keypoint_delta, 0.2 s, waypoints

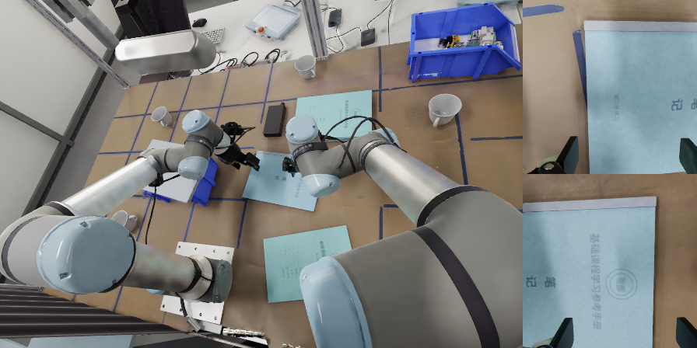R -137 836 396, -15 99 5, 94 16 -31, 88. L -352 838 469, 15 99 -4, 94 -16 -31, 87. Camera 927, -30 84 44, 94 34 0

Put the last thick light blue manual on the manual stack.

R501520506500501500500501500 L501520505500499500500499500
